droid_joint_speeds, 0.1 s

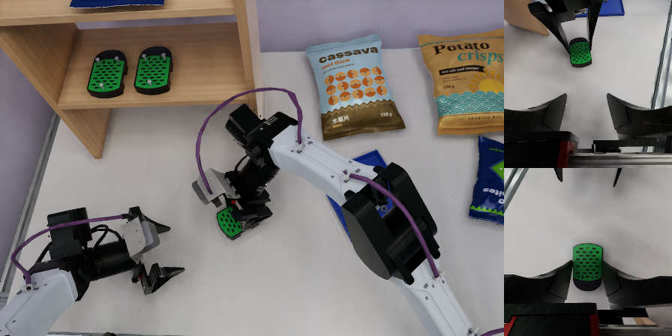R joints 42 142 118 -60 -45 -79, 301 96 36, -42 58 -70, 83 56 -3, 60. L joints 13 69 19 -15 63 64, 219 216 60, 40 -82 -40, -91 -42 -4, 83. Camera -14 -12 852, 46 9 -88, 4 -100 -8

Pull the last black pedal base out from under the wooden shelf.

[0.00, 0.00, 0.00, 0.00, 0.00, 0.00, 0.78, -0.01, 0.02, 0.01, 0.00, 0.00, -0.04, 0.05]
